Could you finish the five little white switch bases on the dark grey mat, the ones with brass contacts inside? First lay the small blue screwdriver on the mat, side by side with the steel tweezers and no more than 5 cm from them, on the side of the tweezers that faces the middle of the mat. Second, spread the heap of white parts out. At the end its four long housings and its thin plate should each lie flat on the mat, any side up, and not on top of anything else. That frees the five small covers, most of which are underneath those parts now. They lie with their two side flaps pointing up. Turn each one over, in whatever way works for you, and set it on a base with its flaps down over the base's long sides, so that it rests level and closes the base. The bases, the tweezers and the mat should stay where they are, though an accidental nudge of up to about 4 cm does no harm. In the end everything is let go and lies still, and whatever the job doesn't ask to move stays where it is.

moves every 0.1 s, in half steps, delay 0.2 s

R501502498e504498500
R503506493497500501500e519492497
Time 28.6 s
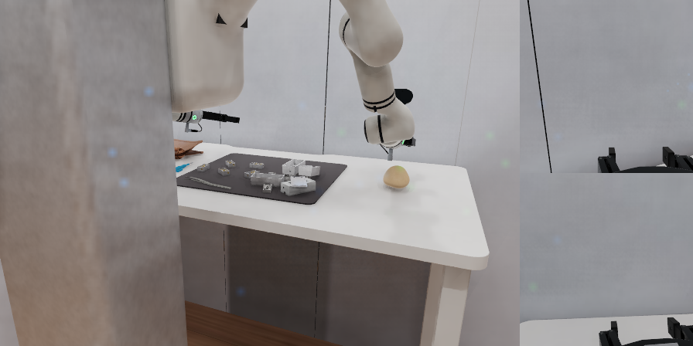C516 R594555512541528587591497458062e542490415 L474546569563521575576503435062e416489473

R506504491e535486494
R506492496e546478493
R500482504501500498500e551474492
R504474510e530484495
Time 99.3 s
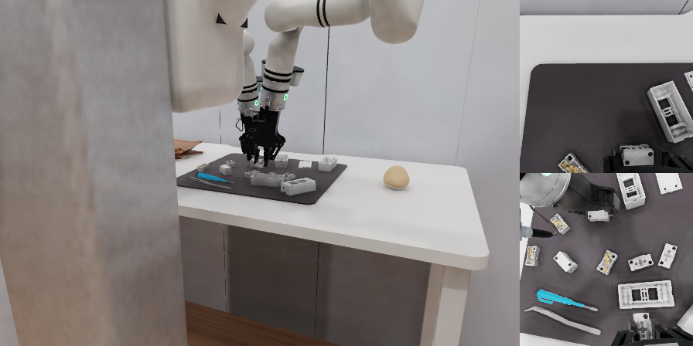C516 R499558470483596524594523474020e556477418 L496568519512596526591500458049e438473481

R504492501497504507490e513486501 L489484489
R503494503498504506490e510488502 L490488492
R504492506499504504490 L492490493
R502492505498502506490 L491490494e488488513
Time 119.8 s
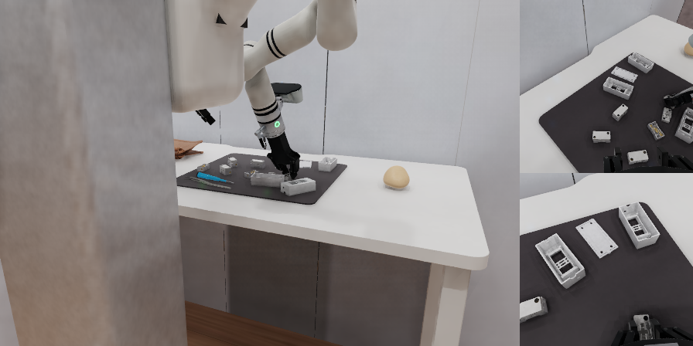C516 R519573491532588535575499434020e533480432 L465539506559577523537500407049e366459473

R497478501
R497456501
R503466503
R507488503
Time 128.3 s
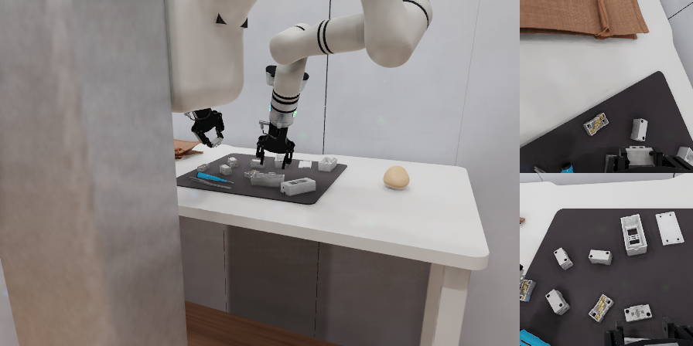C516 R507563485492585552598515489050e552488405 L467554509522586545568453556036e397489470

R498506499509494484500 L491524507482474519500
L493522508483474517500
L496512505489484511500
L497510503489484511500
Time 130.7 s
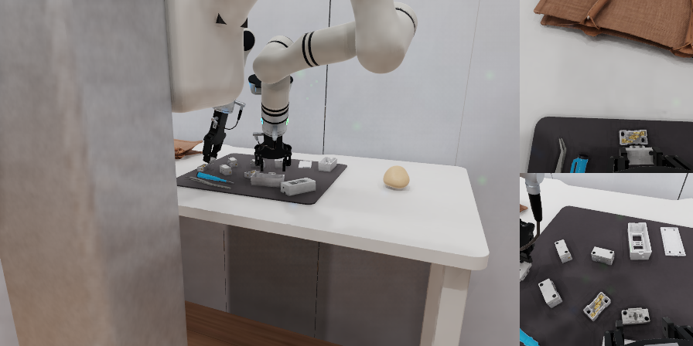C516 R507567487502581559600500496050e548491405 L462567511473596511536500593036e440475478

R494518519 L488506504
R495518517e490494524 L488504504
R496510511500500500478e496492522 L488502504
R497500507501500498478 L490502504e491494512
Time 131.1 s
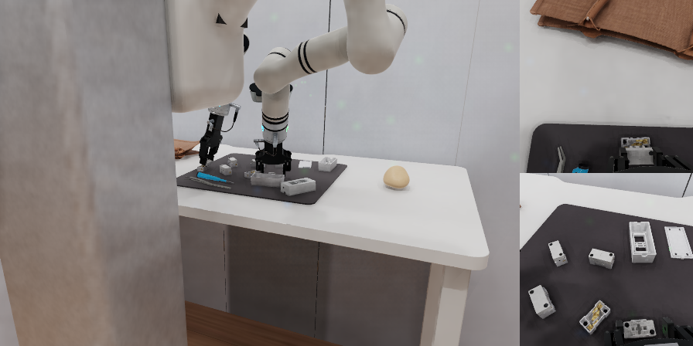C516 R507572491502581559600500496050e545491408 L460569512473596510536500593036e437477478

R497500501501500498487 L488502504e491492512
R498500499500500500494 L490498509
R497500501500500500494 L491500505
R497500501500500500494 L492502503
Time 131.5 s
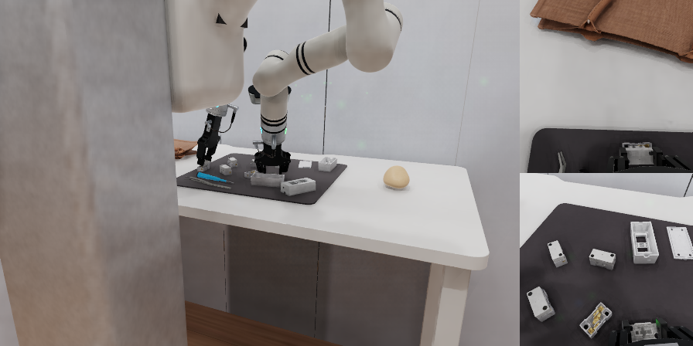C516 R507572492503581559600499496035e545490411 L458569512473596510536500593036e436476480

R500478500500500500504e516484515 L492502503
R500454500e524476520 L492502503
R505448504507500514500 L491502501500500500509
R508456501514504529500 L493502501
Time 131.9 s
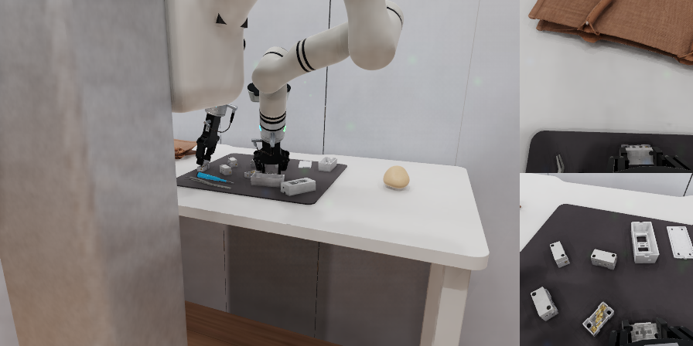C516 R506569492502581558600500496035e547489411 L457569513473596510536500593036e435476480

R520464493513506533500 L492500503501498503514
R519466490513506533500 L492500503501498503514e499490508
R516466491513506533500 L497486501500500500509e492488514
R517466490513506533500 L499470504
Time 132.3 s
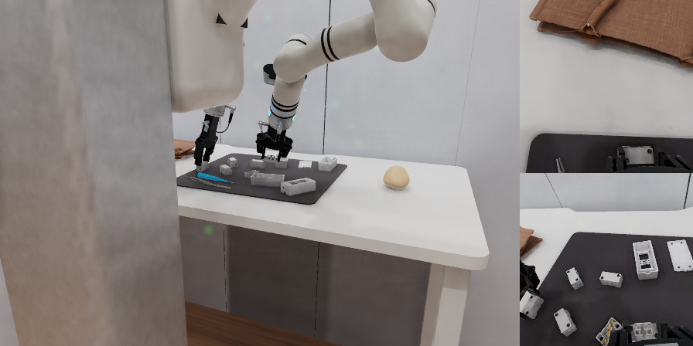C516 R506560493487574566598521495035e556486403 L457569513473596510535500594044e434476480

R516464491514506534500 L512456498
R514466491513506533500 L528448490
R512484492506504517500 L524466494
R509500495 L509488499
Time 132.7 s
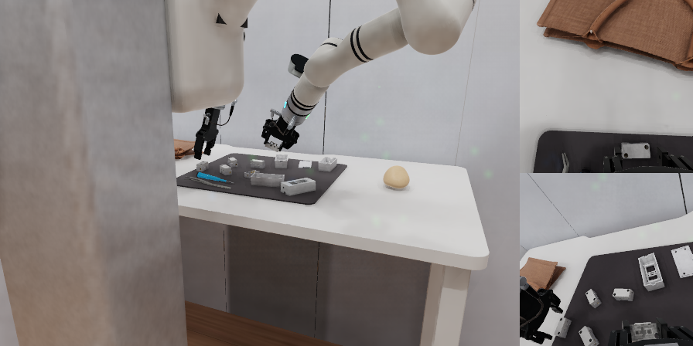C516 R507551492472562574589546495035e561484391 L458563512473596510535500594049e433474483

L496498500
hold
hold
hold
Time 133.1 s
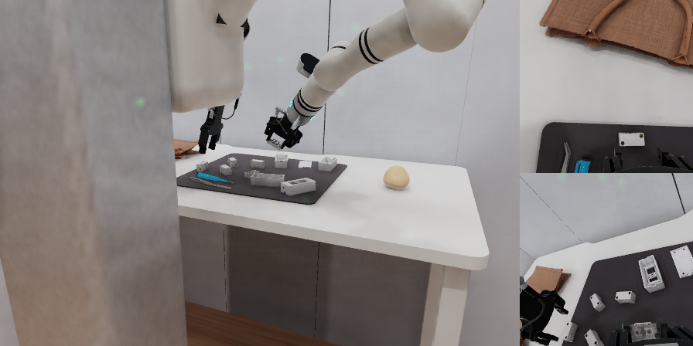C516 R508550491470559575586550495035e562483386 L461560511474596510536500593049e434472483

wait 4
R503482499507502516500 L516482491496504488500
R503466497513504531500 L535464484491508473500
R510468491513506533500 L539454483489508468484
R511472489511506532500 L540450481490508470484
R507480492506502522500 L529466488495506481490
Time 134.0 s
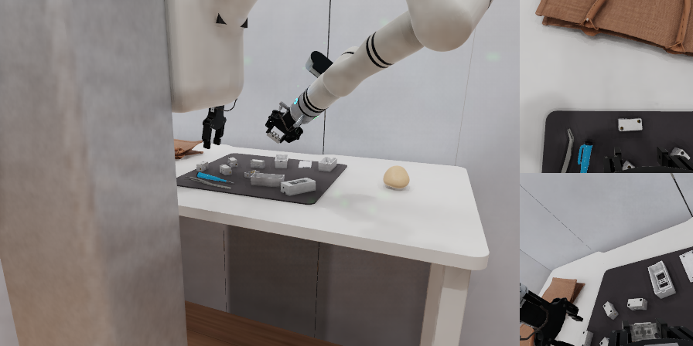C516 R508545491464549579578562498035e562483383 L465555509486599507539499592046e429473485

R509480495507502520500 L529466488493506480500
R506470496510504528500 L539454479491506475500
R506480496506504522500 L529464488495504481500
R503478497508504523500 L531464487493506480500
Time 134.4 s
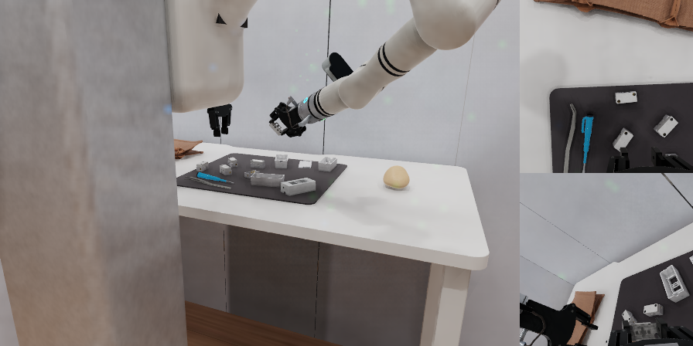C516 R510539490457536583566575501035e561483378 L473547505503600501544498590034e422472487

R503466497512504530500 L540454481491508475500
R501480496506504522500 L530464488493504480500
R503478497509504521500 L531464487493504480500
R503466497512504530500 L542454480491508473500
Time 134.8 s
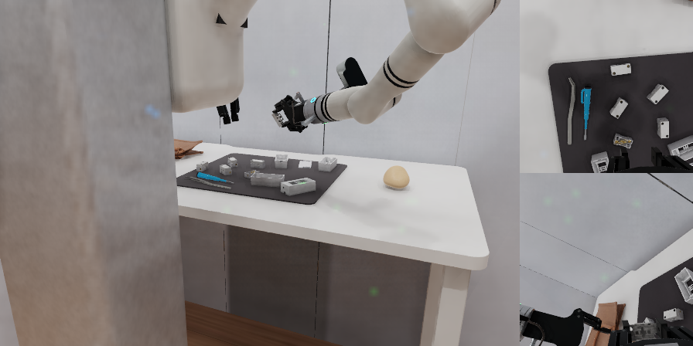C516 R511534489454523586552586505035e559485376 L480538502519598495547496588034e417472488

R503478497508504523500 L533464487493506480500
R501476498509504521500 L531464487493504480500
R503466499510504530500 L542452480491506473500
R503476499508502523500 L531464487495504481500
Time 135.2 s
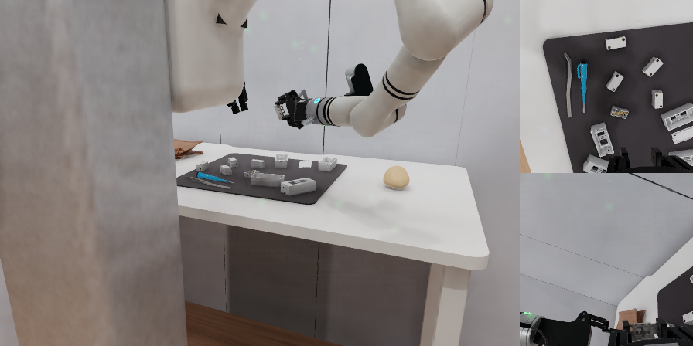C516 R512528488454509588537592510035e556487376 L487530498533594488550493586034e415472488

R503476499509502521500e475518503 L530466488495504481500
R503466499512504530500e469522507 L542452480491508473500
R497478497508504523500 L532462485493506480500
R501478498509504521500 L529466486492504482500
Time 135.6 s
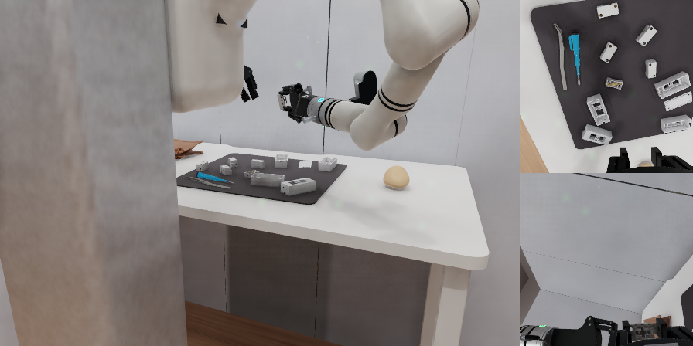C516 R513522488455495589520597516035e553490377 L494522495547586482552489584034e413473487

R505472498510504523500 L535462484492504477500
R503476499508502523500 L534464486491504479500
R499484502506500513500 L519480490496504490500
R499488502504502510500 L517484494497502490500
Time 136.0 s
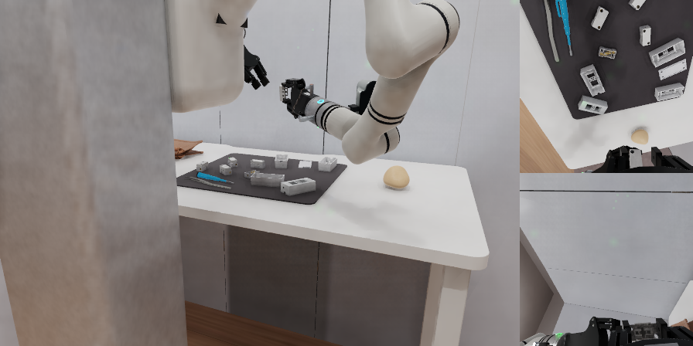C516 R514518487460482590505597522035e548493378 L500514491558577476554485583034e413475487

R502484501504502512500 L521478491496502488500
R500486500504502512500 L519480490496502490500
R502490501504502510500 L514484493497502492500
R500492500503500510500 L513486494497502492500
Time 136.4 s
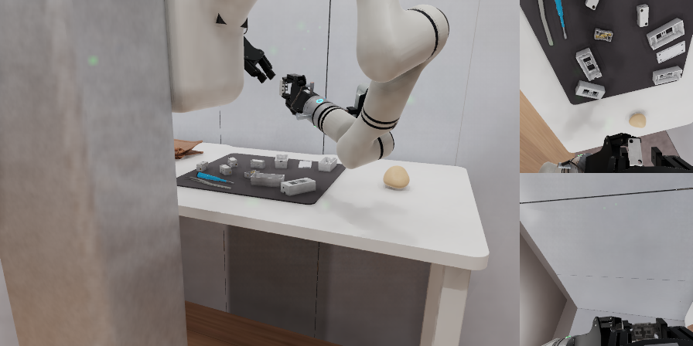C516 R514515487462476589498597525035e546495380 L504510490563572472554484582034e413475486

R500490500503500508500 L512486496497502492500
R502490501503502508500 L512488496499502493500
R501492503501502507500 L512488496499502493500
R499492502502500505500 L510490496498500495500
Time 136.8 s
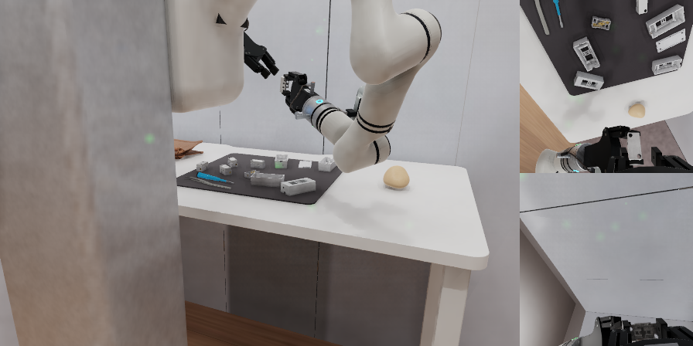C516 R514513487464472589492596527035e544496381 L506508489566569470555483582034e414476486

R500494500 L507494499
L504496500
L503498499
L503498499
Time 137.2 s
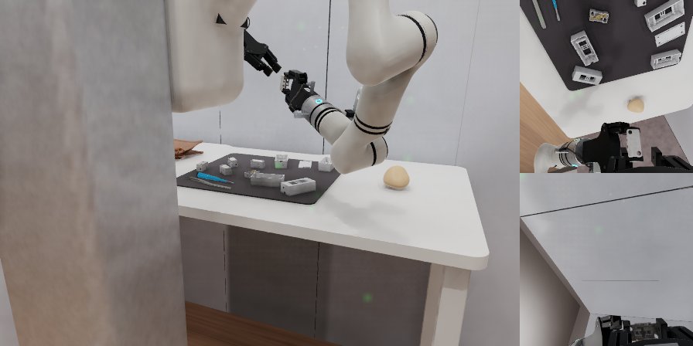C516 R514512487465470589490595528035e543496381 L507507488568567469555482582034e414476485

hold
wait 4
L514520497499502497500
L526540493498502495500
L524538488
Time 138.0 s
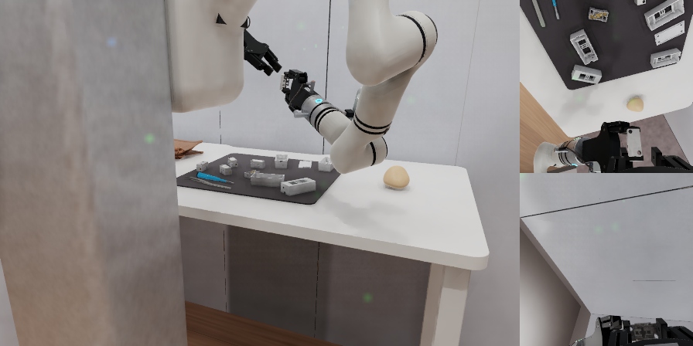C516 R514512487465470589490595529035e543496381 L509507488569566469555481581034e414477485

L518524488
L512514492
L507510494
L503506497502500501476
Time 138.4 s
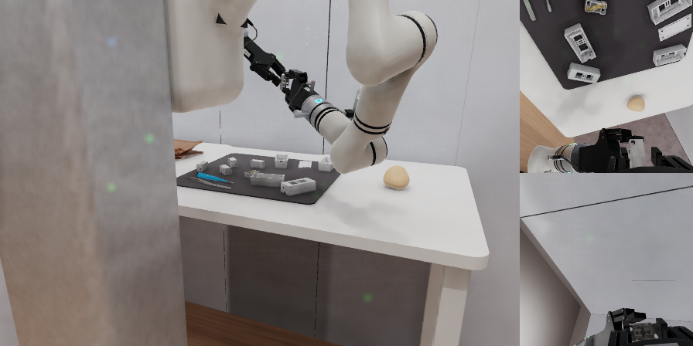C516 R514512487465470589490595529035e543496381 L512512486570564468555481582034e416480483

L503504499502500501476
L501502498500502500486
L500502500500500500490
R500500500500500500516 L500502500500500500490
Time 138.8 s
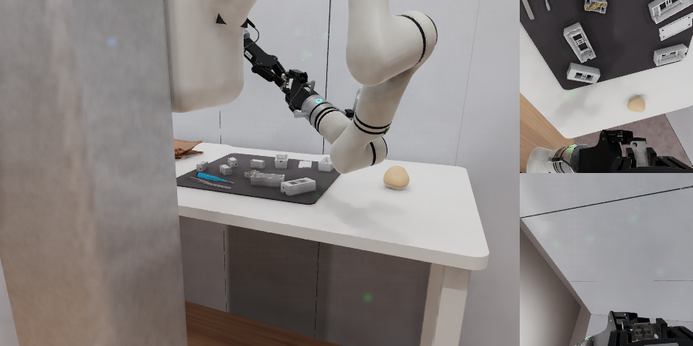C516 R515512487465470589490595529035e543496381 L513513486570565468555481582020e417480482

R500500500500500500516 L501502498500500500490
R508508480500500500511 L484488507
R516514461 L469472513
R511528468487498488500 L467502517513510501490
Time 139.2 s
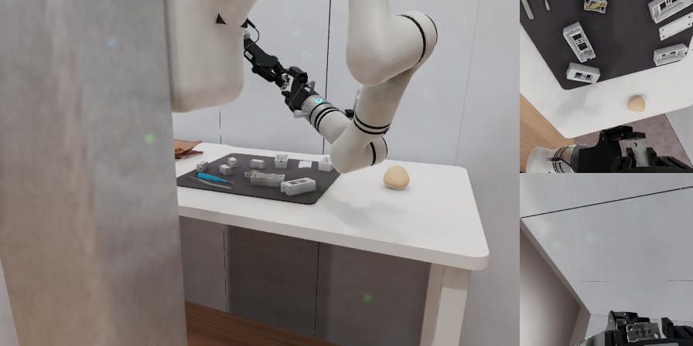C516 R515512486465469589489595529050e544496381 L513513486570564468555481582020e417480482

R504532484477494478500 L474540511525522501490
R505532487474494473512 L476558506527524502490
R505534487473494470512 L477556508528522500490
R503534486473492470507 L477558508527522502490
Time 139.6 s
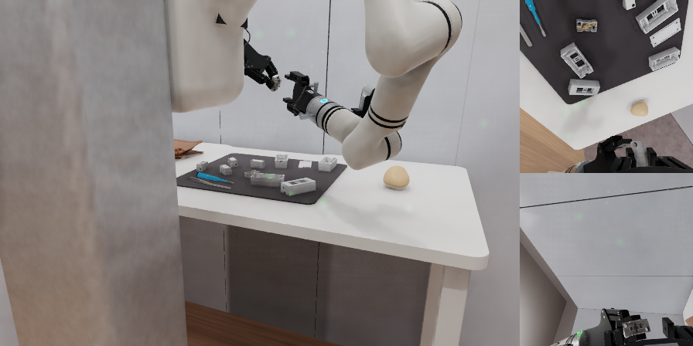C516 R515517481460484590500599517055e550491373 L507517488565569469565469569020e414479483

R505532487473492470500 L478556506527522502490
R503534486473492470500 L478556506526522500490
R501532486473492470500 L476556506526524500490
R503532488473492470500 L476558506527524502490
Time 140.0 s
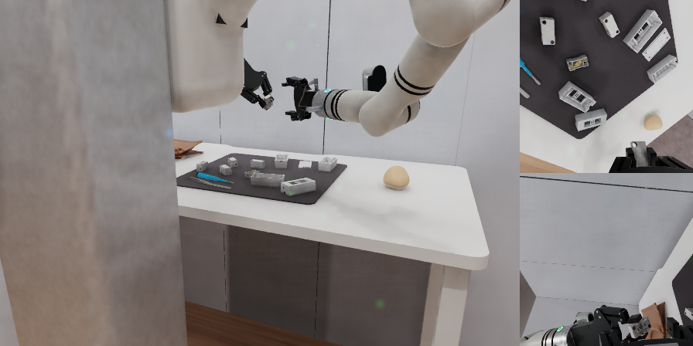C516 R514522480454507589516599501061e559483367 L503527490561575473575458552020e412481482

R503530488475492471500 L478558506527522502490
R504530489475492471500 L479556504528522500490
R504530491474492473500 L479556504526524500490
R504528491475492471500 L479556504526524500490
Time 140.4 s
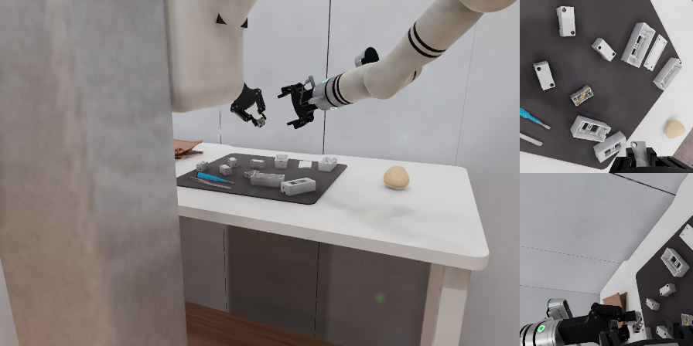C516 R514530477453535581538591482061e568472369 L498541492556581480583449524020e408484479

R503526493475492471500 L478556506528522500490
R503524493475492471500 L479550504528522500490
R504524495475490471500 L483542504526522500490
R504522495477490471500 L486536503526524500490
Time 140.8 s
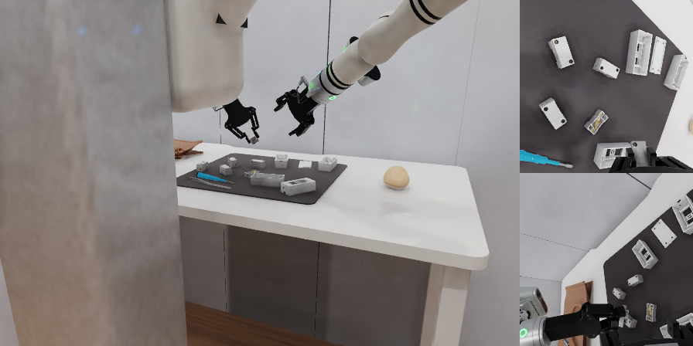C516 R513535475458556571554579470061e574465377 L494551493553584486585447500020e405486476

R504518500478490470500 L488534504528524500490
R501520496477490471500 L488530504528522500490
R500518500479490472500 L488528502528522500490
R499510504488494482500 L494516500515514500490
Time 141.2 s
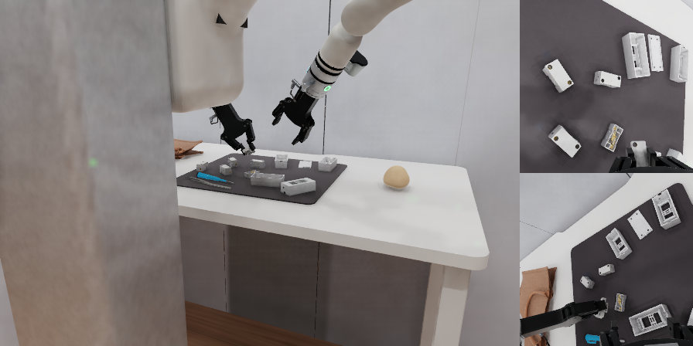C516 R513541472467576556570560460061e578456394 L491558494551586495582449474020e402488472

R494506504487494484500 L494514500515514500490
R499516493480494479500 L493518501522518500490
R499508504488494482500 L491516501514514501490
R497506503486492481500 L495512502517516500490
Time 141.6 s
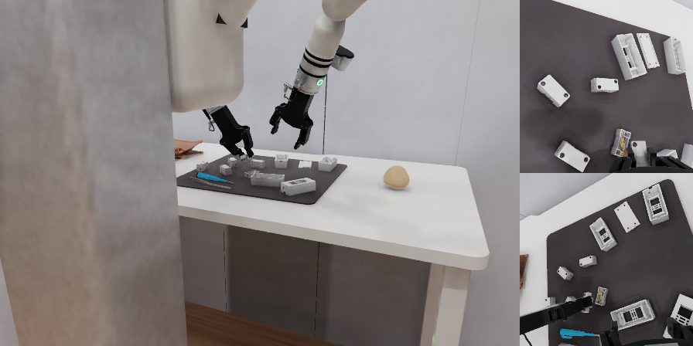C516 R513545471477587543579543456061e575451410 L490562495551586501577455456020e399490470

R501512496477492476500 L496512505526520500490e488510480
R497506503478492474500 L496512499528522500490e486512475
R494506504478490474500 L500510496526524500490
R496508500476490473500e419470578 L501510496515514500490
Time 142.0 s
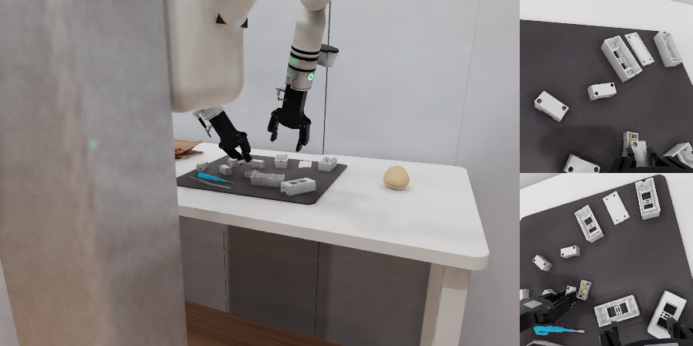C516 R514547470489595530586524455061e567445426 L489565495551585508570464438020e397491468

R496508500476492473500e414478569 L497512501
R494502504487494484500 L498508499
R495500502496498494500 L499504497
hold
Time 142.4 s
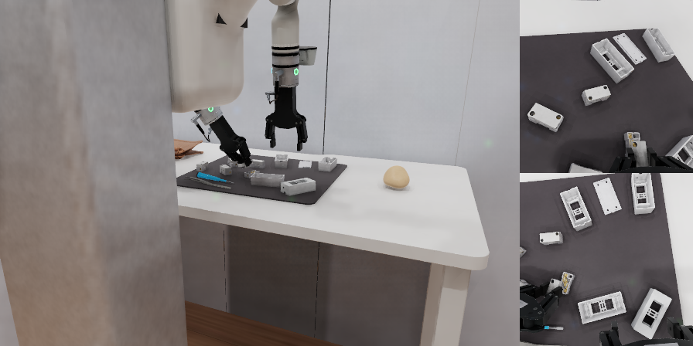C516 R513549470505599514591501458061e553440439 L489567495552584512565470430020e396492465

hold
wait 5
L506506507
L512512513
L516510515
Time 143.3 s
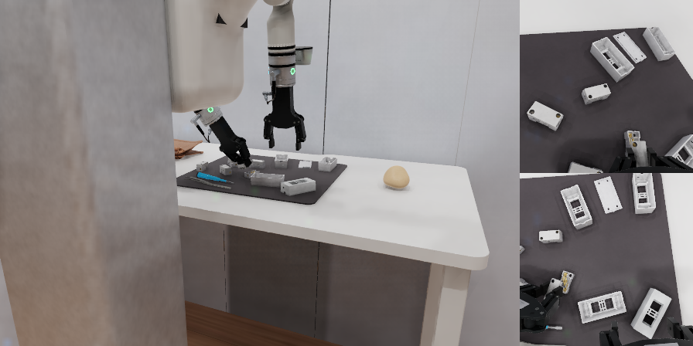C516 R513549470507599512591499458061e551440441 L489568495552585512565470430020e397492466

L516506513
L513502510
L511500504
L508500501
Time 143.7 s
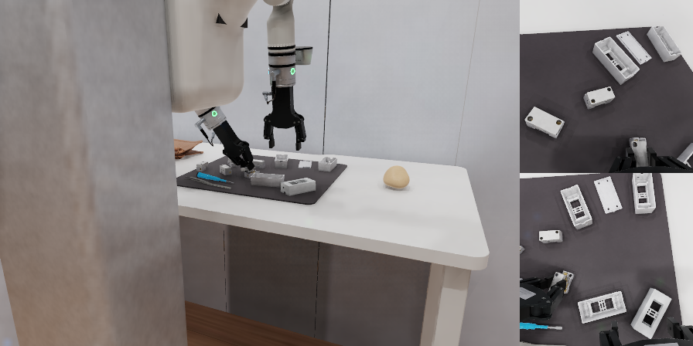C516 R513549470507599512591499458061e551440441 L491570497552585512565470430020e399492467

L506498500
L504498500
L505498498
L506498496
